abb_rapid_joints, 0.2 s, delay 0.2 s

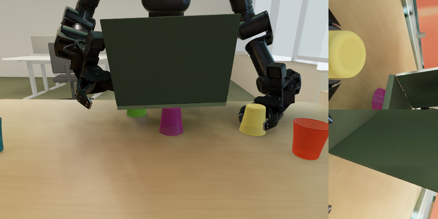R joints 21 -31 15 -109 -7 23 26, 365 -150 92, 54 58 -61, 73 -68 1, 107. L joints 12 26 -5 -50 13 -38 -54, 325 266 31, 57 -75 -34, -80 -60 0, 76. Camera 916 3 261, -95 -1 -31, -1 100 1
T_ROB_R: MoveAbsJ [21.4,-31.3,15.2,-109.3,-6.5,22.5,26.3], vmax, fine, tool0;
T_ROB_R: g_MoveTo 107.4;
T_ROB_L: MoveAbsJ [12.1,26.0,-4.8,-50.4,12.5,-38.4,-54.3], vmax, fine, tool0;
T_ROB_L: g_MoveTo 75.9;

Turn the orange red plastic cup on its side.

T_ROB_R: MoveAbsJ [21.6,-31.2,15.4,-109.1,-6.4,23.1,26.1], vmax, fine, tool0;
T_ROB_L: MoveAbsJ [18.9,29.7,-2.3,-60.1,16.3,-35.1,-54.8], vmax, fine, tool0;
T_ROB_L: g_MoveTo 107.4;
